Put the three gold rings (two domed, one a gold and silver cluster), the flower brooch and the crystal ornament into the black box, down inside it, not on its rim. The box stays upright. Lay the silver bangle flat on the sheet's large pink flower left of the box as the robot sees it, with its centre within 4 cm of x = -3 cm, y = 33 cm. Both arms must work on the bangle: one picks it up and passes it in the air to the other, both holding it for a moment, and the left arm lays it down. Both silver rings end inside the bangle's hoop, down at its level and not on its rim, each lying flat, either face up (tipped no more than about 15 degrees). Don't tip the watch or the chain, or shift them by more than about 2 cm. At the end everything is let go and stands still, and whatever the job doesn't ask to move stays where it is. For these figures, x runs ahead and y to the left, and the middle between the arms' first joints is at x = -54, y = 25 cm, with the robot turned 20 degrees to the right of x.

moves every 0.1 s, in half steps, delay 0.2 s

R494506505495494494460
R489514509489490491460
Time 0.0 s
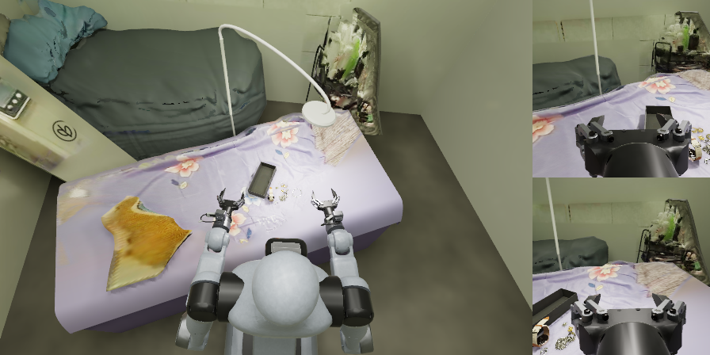C560 R570808418489523597599498511090e586806257 L465812419518528594598500482090e439804258

R484522520482482484460
R476528525478476478460e592482575
R477530531475474473463e605470595
R471536531471470471476
R469536531471468471491
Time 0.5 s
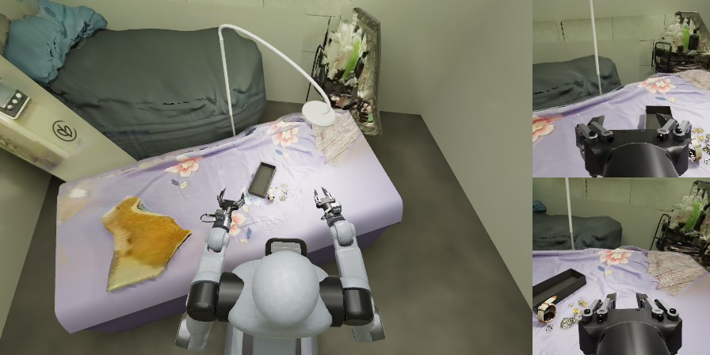C560 R565814421480539590596488527028e601801270 L465812419518528594598500482090e439804258

R485548530468468461500e681294688
R487548530470470463500e600304680
R479544530470468465500e539320673
R488542536468468465500e498326669
R492540539468468463500e461334663
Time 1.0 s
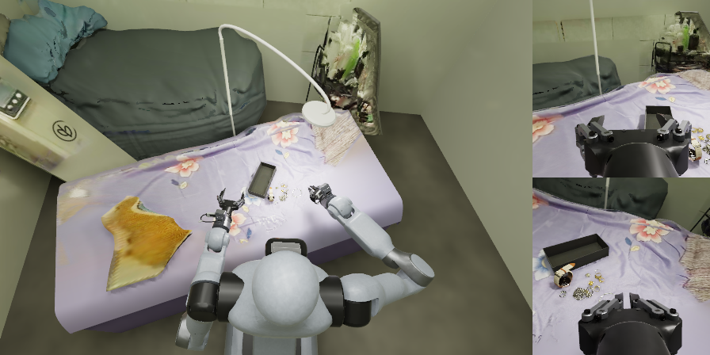C560 R555824428470566569580479556011e634766308 L465812419518528594598500482090e439804258

R493540543470468463500e428352651
R495538543472472465500
R496544539472472467500
R494546539472472467500
R498548536475476471500e358462584
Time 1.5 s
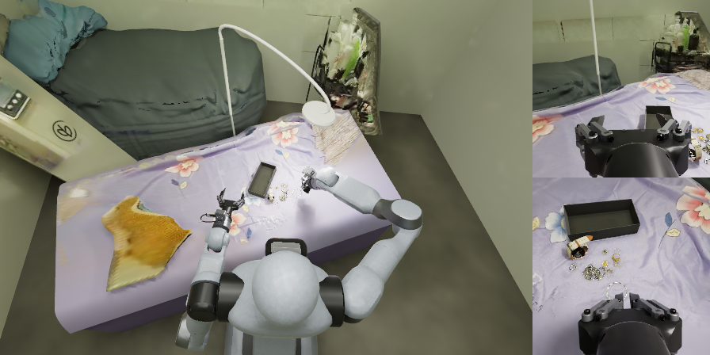C560 R548835434475589537553480583011e620733345 L465812419518528594598500482090e439804258

R498548534477478474500e352480568
R509542531484482478500
R511538527490488483500
R511526513495496490500
R507510505
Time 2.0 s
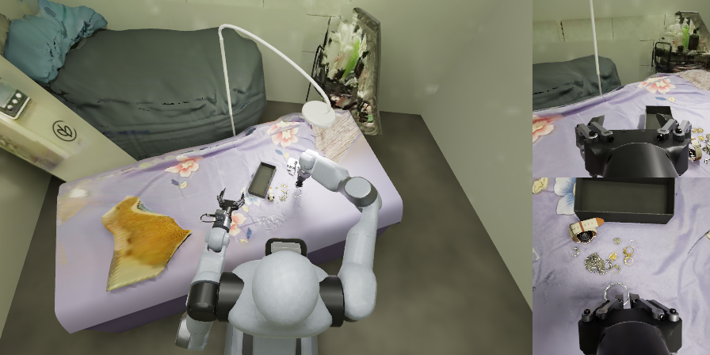C560 R544847440490599513529491595011e589727362 L465812419518528594598500482090e439804258

R504500504
hold
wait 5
R500512498
R500522498
R502526500
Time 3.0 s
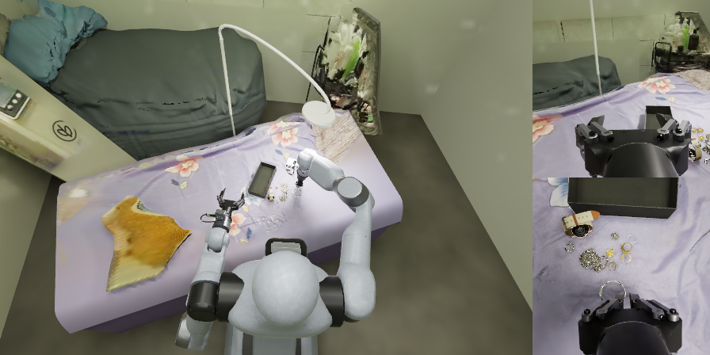C560 R545850441493599511528491595011e584730363 L465812419518528594598500482090e439804258

R504520502
R506516501
R504514502
R502510502
R502506502
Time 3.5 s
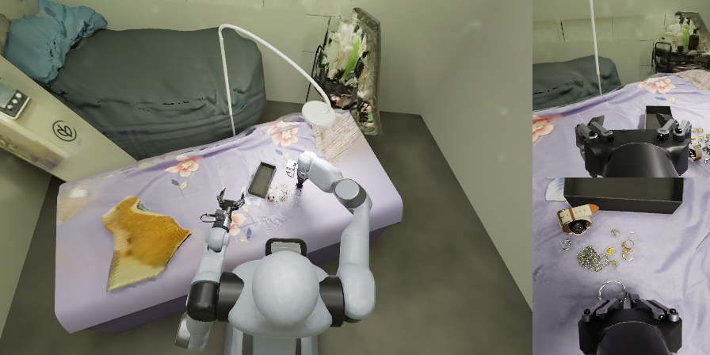C560 R546855441493599511529491595011e583733363 L465812419518528594598500482090e439804258

hold
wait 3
R500504500
R500506500
R500504500
R500504498
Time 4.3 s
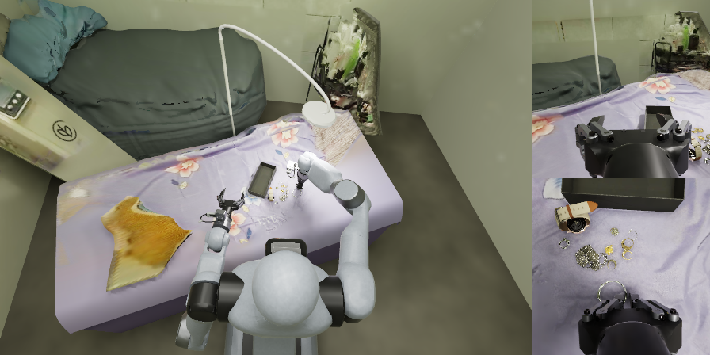C560 R546856441493599511528491595011e582734363 L465812419518528594598500482090e439804258

R500504498
R500504498
R500504498
R502504498
R502504498
R502504498
R502504498
R502504498
R502504496500500500495
R502506496500500500495
R501506494500500500495
R502504496
R502502496
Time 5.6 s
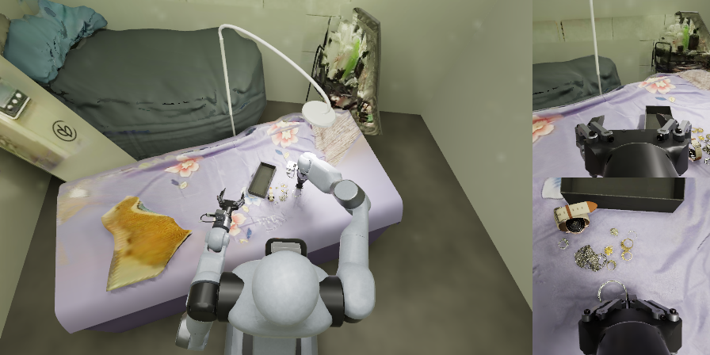C560 R546856442493599512528490595003e582734363 L465812419518528594598500482090e439804258

R502502496
R502502496
R502502496
R502502496
R502502496
R500494496
R498486496
R494470499
R492454503
R490452505
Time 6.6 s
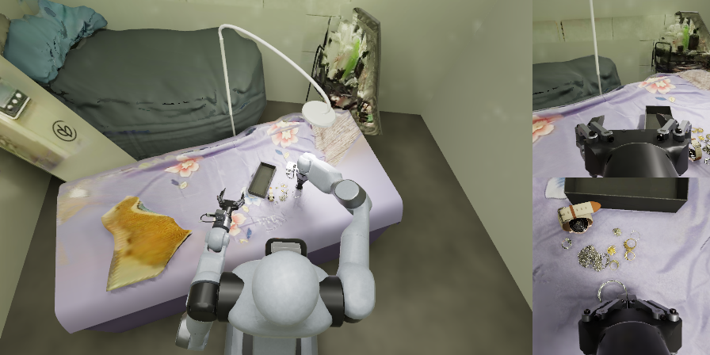C560 R545855440493599512528491596002e583733363 L465812419518528594598500482090e439804258

R490458505
R492476503
R496488504
R500494502
R500494502
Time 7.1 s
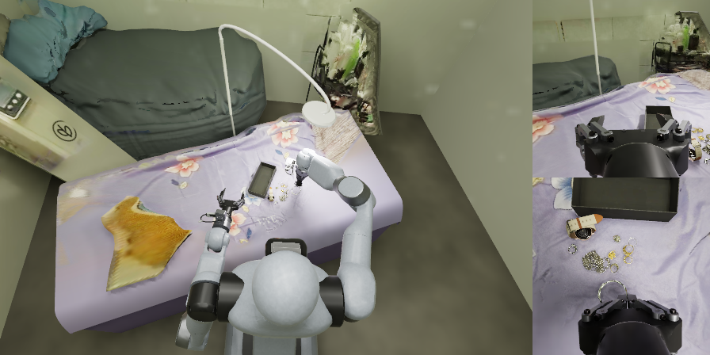C560 R544848440493599512528491596002e585728363 L465812419518528594598500482090e439804258

R500494504
R498494504
R498494504
R499494506
R499494506
R498494504
R498494504
R498494504
R498494504
R498494504
R498494504
R498494504
hold
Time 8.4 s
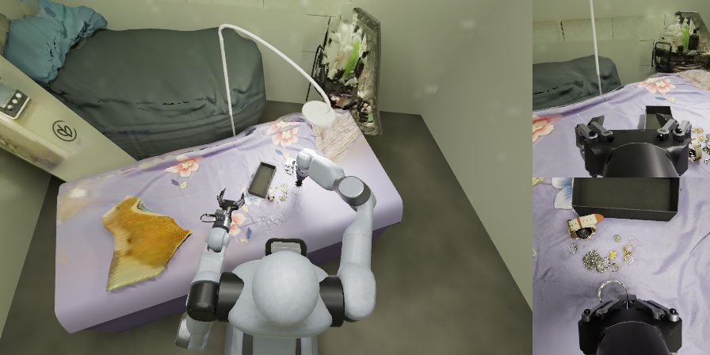C560 R544847440493599512528491596002e585728363 L465812419518528594598500482090e439804258

hold
hold
R496482500 L518504502498500500472
R494466499502498502500 L536510502498500500472
R474450497505496506500 L567514505498502500480e496504521
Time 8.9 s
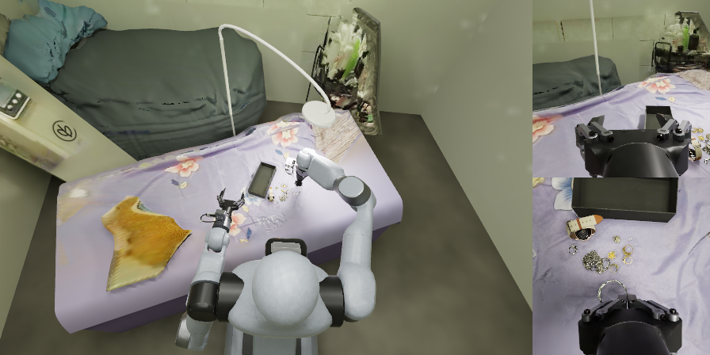C560 R544847440493599512528491595002e585727363 L465812419517528594598500482086e439804259

R457442493507494507500 L583522505496502500494e495506531
R426444486509490511500 L605524507494504501500
R409452480509488513500 L615528508494504501500
R407468476507490511500e494474501 L620528509494504501500e525514550
R415476479507492509500e486478501 L615532508492504501500e516510555
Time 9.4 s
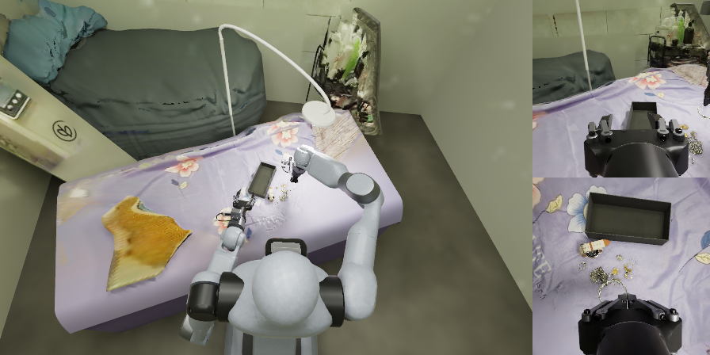C560 R533834439486597517524486596002e589719362 L483817420517531593598500482062e442806264

R438486487507492505500 L607526507494506503500
R452492487505494506500 L601524505494504501500
R473496493 L577520506e517504542
R489500495e484482502 L557514504e493502545
Re486480501 L526508503
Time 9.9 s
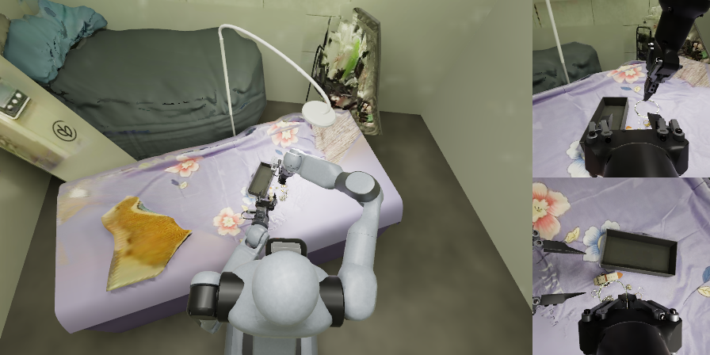C560 R517829436478595522520483596002e588716362 L509823422519536591598500480062e451809274

L512504501
hold
hold
hold
hold
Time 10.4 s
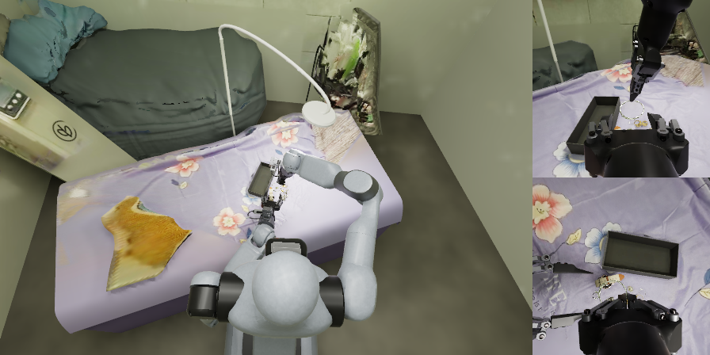C560 R516829435478595522520483596002e586714363 L514824423519537591598500479062e450809280

L505504512
L509508523
L511510529e485496550
L513510531e476494557
L509506529
L511506523
L507506513e489494527
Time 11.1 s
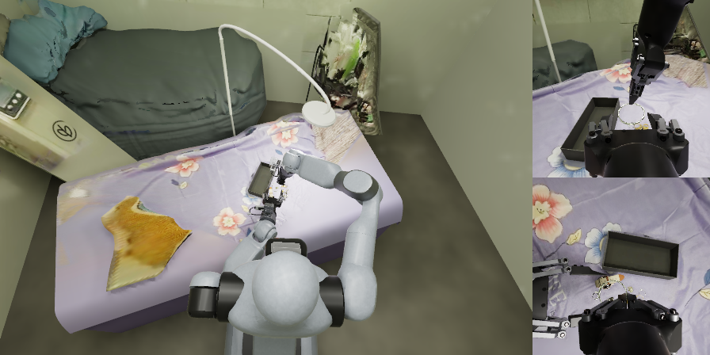C560 R516829435478595522520483596002e586714363 L516826429519537591598500480062e448809288

L506502503e486496520
hold
hold
L500500500498500500495
L500500500498500500495
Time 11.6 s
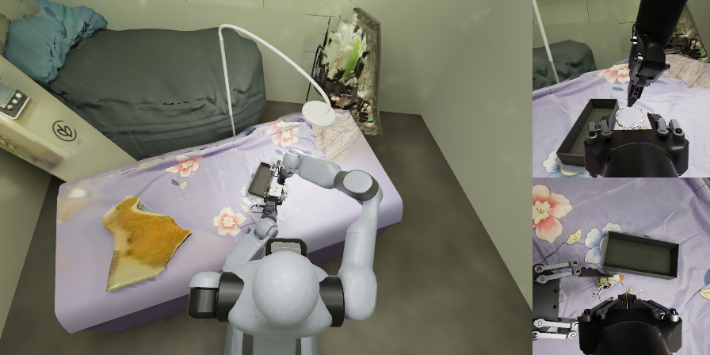C560 R516829435478595522520483596002e586714363 L517827431519537591598500479062e446808292

L500496502500500500495
L500496502500500500495
L500496502500500500495
L500496500500500500495
L500498500500500500495
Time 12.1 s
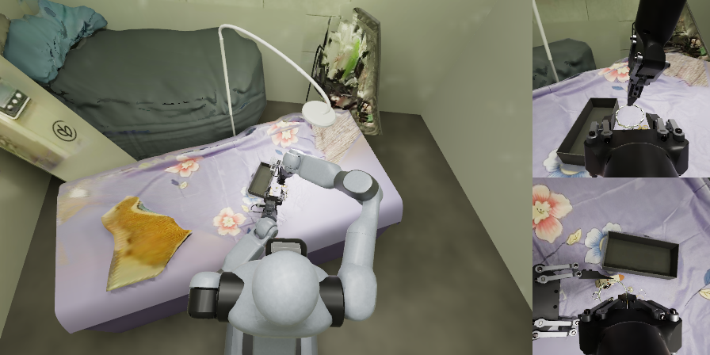C560 R516829435478595522520483596002e586714363 L517828431519538591598500479055e446808292

L500498500500500500495
L500498500500500500495
L500498500500500500495
L500498500500500500495
L500498500502500498495
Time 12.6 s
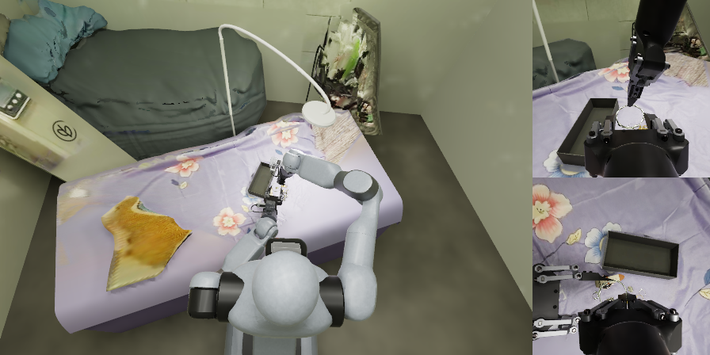C560 R516829435478595522520483596002e586714363 L517827431519538591598500479049e446808292

L500500500502500498508
hold
hold
hold
R500500500500500500525
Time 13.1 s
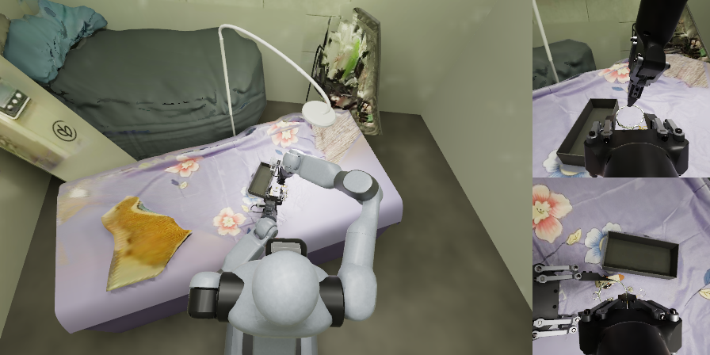C560 R516829435478595522520483596002e586714363 L517827431519537591598500479049e446808292

R500498500500500500525
R511484505500500500518 Le478492520
R521470512500498500505e500466496 Le471490527
R549482541498496502500e498482498 L496496484
R574506567498492502500 L492498465
R537560548498490504500 L472508441496500500500
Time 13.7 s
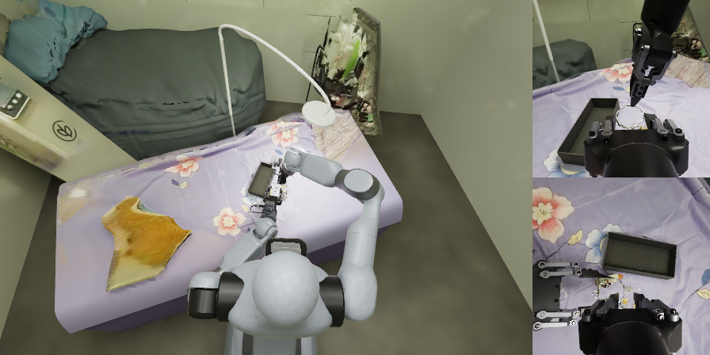C560 R518826437476595520518484597026e586712362 L516827430519537591598500479049e442807294

R488600517497488506500 L452514431494500501500e435486455
R461616490495488507500 L425522436490500501500e419476454
R474608497496492504500e468604503 L410524445488500503500
R490582503e477588496 L398526453486498503500
R490562503 L399526457486498501500
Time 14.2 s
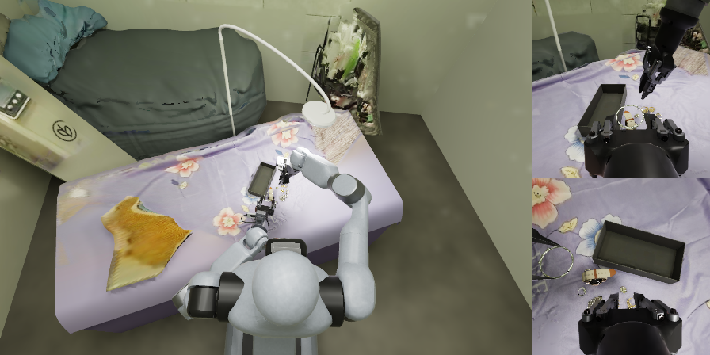C560 R519844443470594515508487599026e579726364 L504831417519542589598499479049e428803284

R497528506 L397528459488498501500
R502510504 L395530457488498503500
R504500504 L395530455486498503500
L397528457486498501500
Re510512497 L401542462488498501500
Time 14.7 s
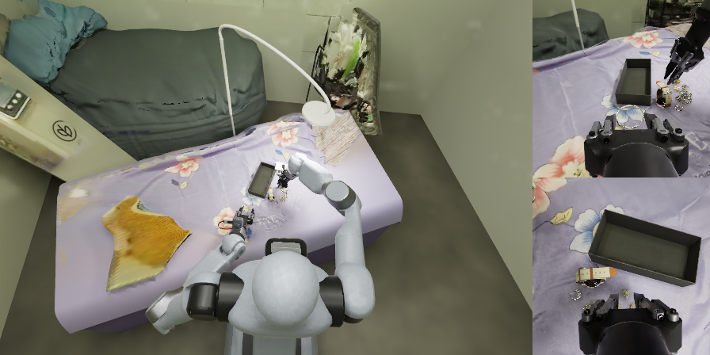C560 R517854444469594514507487599026e575738364 L478839405517553583598498481049e410793272

Re512514497 L408556464486496503500e450448479
L435572471490498503500e473470489
R504502500 L460574484
R506502499 L479566488
R506502499 L491550491
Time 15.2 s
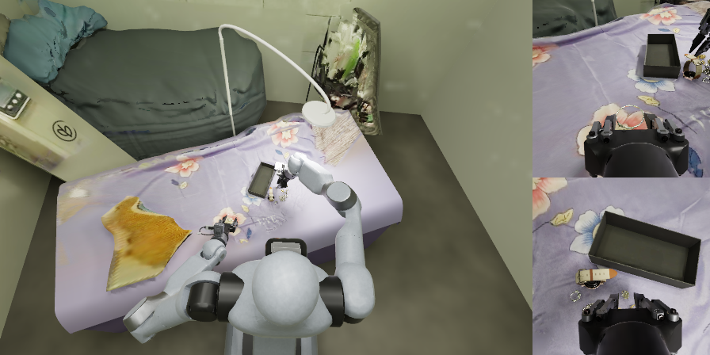C560 R516854444468594515507487599026e576739364 L458851398516560579598497482049e398782266

R506500499 L500524496
R504500500 L500510498
hold
hold
hold
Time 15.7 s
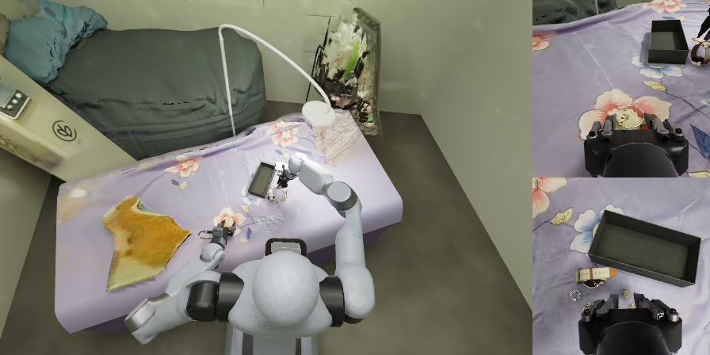C560 R517854444469594514507487599026e576739364 L456859396515561578598498482049e399783265

R502510500 L502500500500500500514
R500518498 L502500500500500500513
R498522498 L500500500500500500509
R496522500
R500518502
R500514500
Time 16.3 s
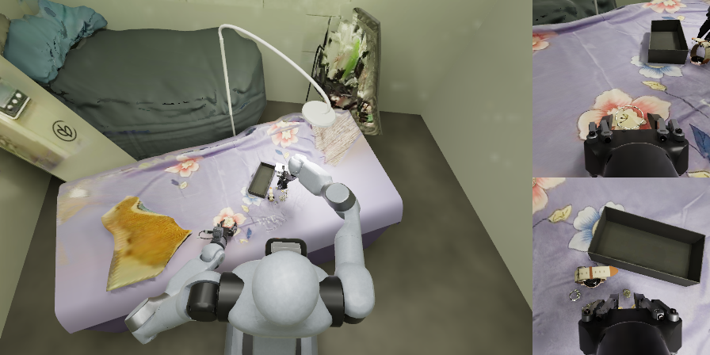C560 R517857444469594514508487599026e575742363 L456859396516561578598498482061e399783265

R500510502e500520496
R498508500e502520496
R496504498
hold
R504502502
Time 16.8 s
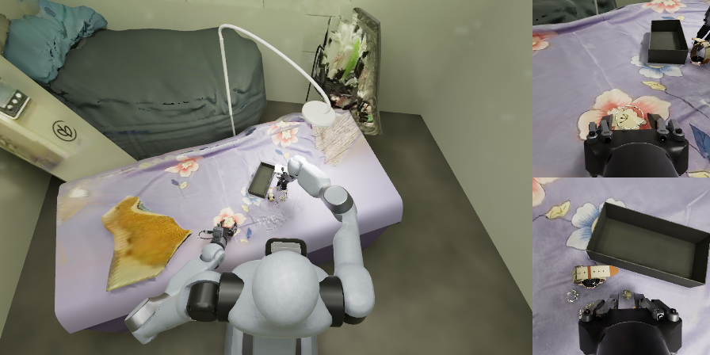C560 R516860444469594514507487599026e574745363 L456859396516561578598498482061e399783265

hold
hold
hold
R500502500500500500495 L498482496
R500504498500500500495 L495466492
R500504498500500500495 L482448484494504503500
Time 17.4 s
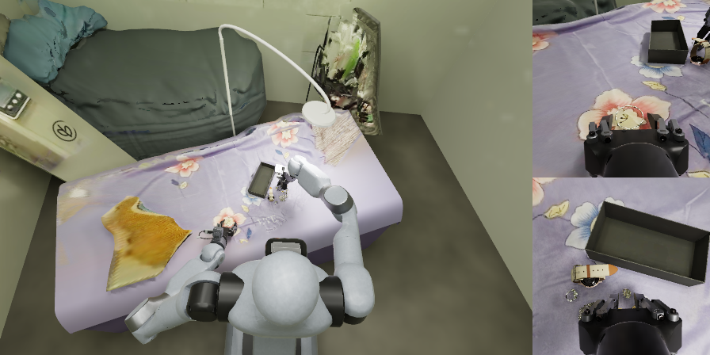C560 R517860444469594514508487599026e574746362 L456859396516561578598498482061e399782265

R500502500500500500495 L471440477487508505500
R498502500500500500495 L447436476477514511500
R498502498500500500495 L433442473467520514500
R498502498500500500495 L419442476465522516500
R500502498500500500495 L417444475467522514500e429340566
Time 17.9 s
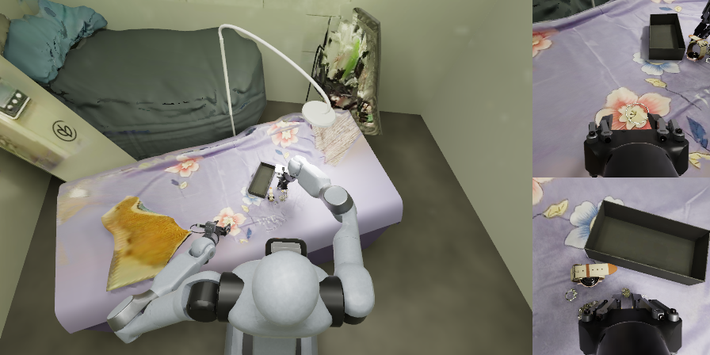C560 R517861444469594515508487599018e574746362 L448849390518573566597499475061e388767267

R500502500500500500495e506512495 L421452476469520513500e443338568
R500502500500500500495e506512495 L423460480471520515500
R498492496498502502508 L444474482477514511500
R502484498 L455480489485508508500
R502468498 L477490492492504505500
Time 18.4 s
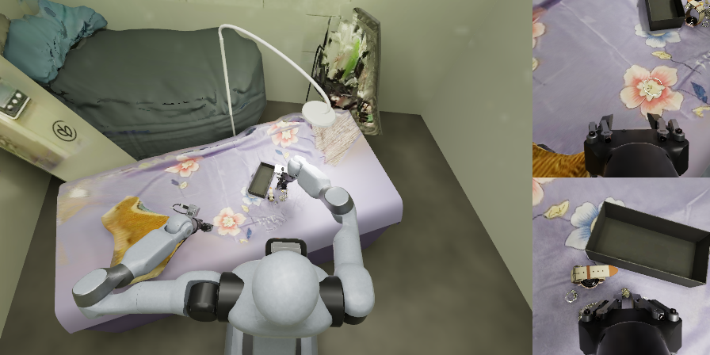C560 R517861444469594514507487599016e575747362 L431837383519590538590499457061e375734280

R500456496 L490498497
R500456496
R496460496
R496478498e518496498
R498490500e510504497
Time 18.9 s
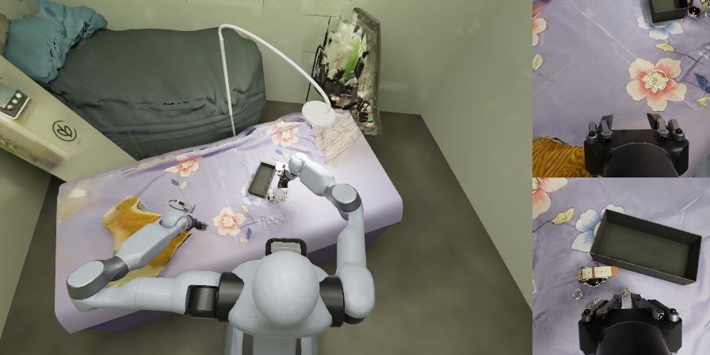C560 R517853443469594514508488599016e580742362 L426835382518592534589499455061e374726284

R498500496
hold
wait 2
R498482500
R498464500502502502500
R485436508504506504500
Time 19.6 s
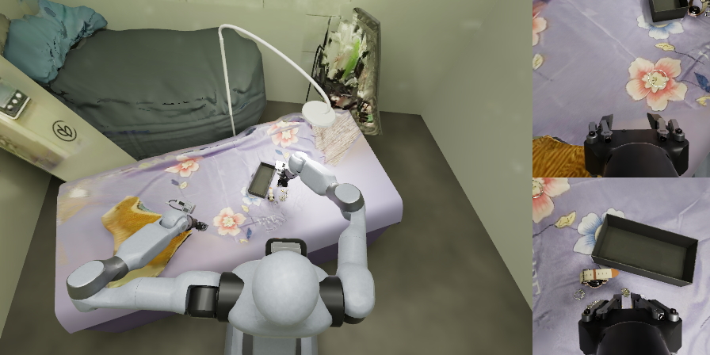C560 R517850442469594514508488599016e582741362 L426835381518592534589499455061e374725284

R473424509505510506500
R443436512507522513500
R429458514510536519500
R420496509511538523500
R416520509511538523500
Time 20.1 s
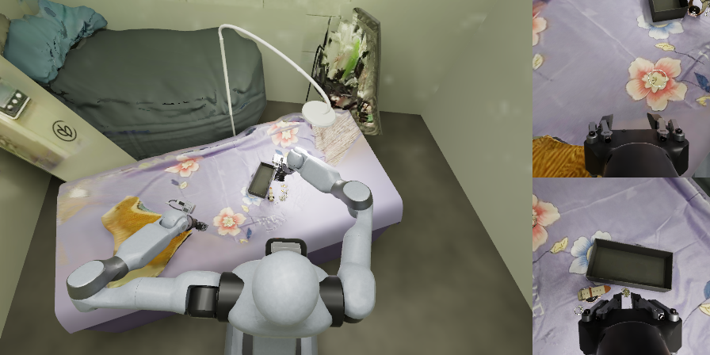C560 R509836447465590526528483595016e586739362 L426835381518592534589499455061e374725284

R431558511505524513500
R433580513501508508500
R458584525500506504500e420536503
R485580526500506500500e430528500
R500558522
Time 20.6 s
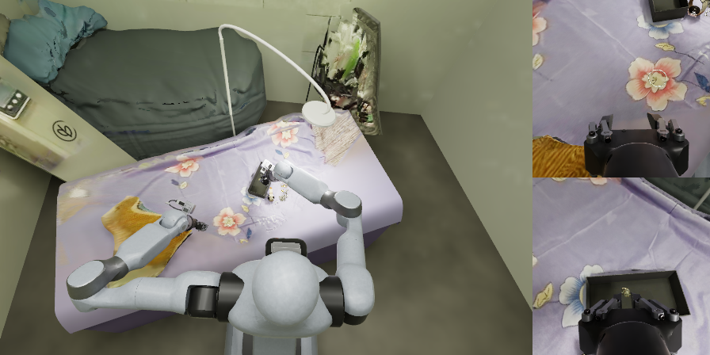C560 R492847450460584537546483587016e579752360 L426835381518592534589499455061e374725284

R497542512502502500500
R499520508
R500508502
hold
R498498502
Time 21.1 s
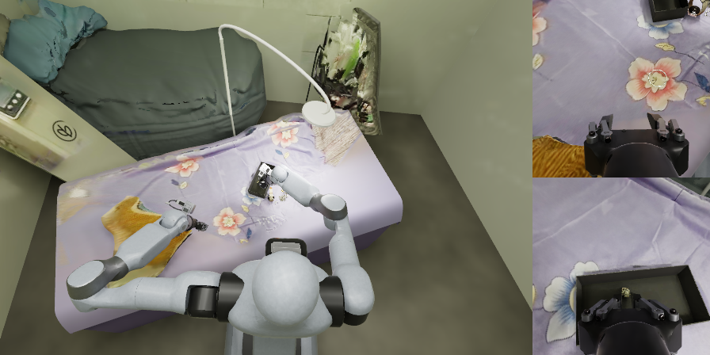C560 R491858453461584539548483586016e569757359 L426835381518592534589499455061e374725284

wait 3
R498498502500500500514
R498498500500500500513
R504478496500500498509
R511460491
R527432485500500498500
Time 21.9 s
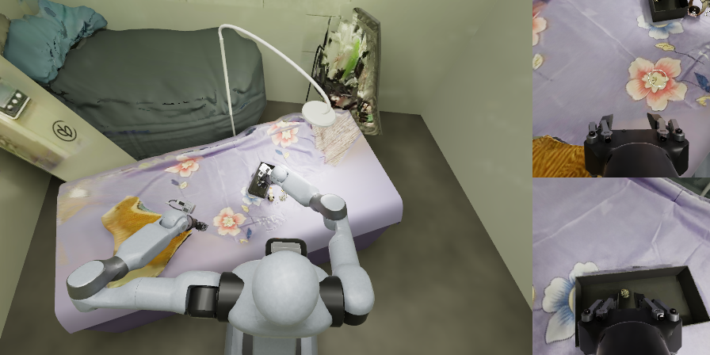C560 R491857453462584539548482586028e572755359 L426835381518592534589499455061e374725284

R538418476498500498500
R563422473495496488500
R583434471492494481500e558400512
R604468477491494477500e539394512
R625496485493494471500
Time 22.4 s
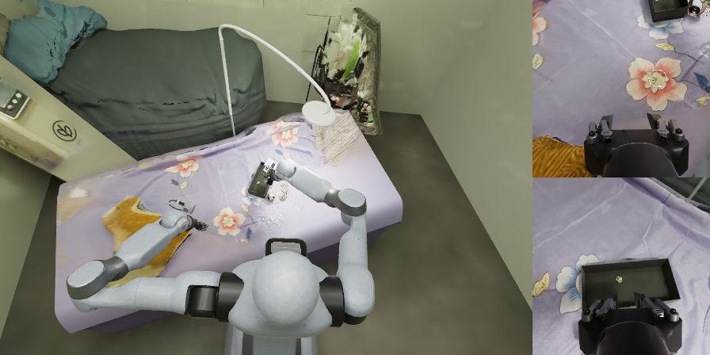C560 R502842448467587536547482587028e585747360 L426835381518592534589499455061e374725284

R611538488493496475500
R588558497494498481500
R552562500495498490500e478506504
R527554505e473510507
R513528505
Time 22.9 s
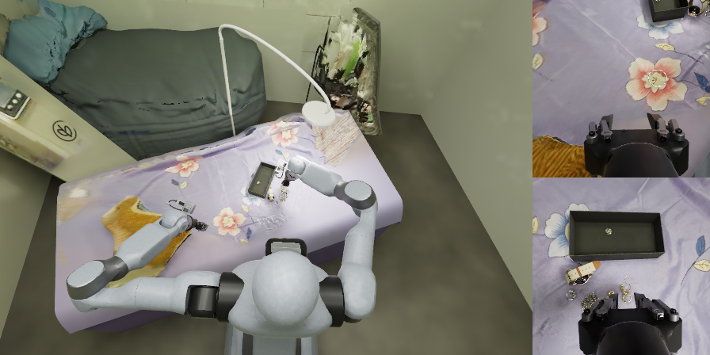C560 R527848445483594529539480590028e589733362 L426835381518592534589499455061e374725284

R508510501
hold
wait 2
R498510502500500498500
R498520504
R500524502
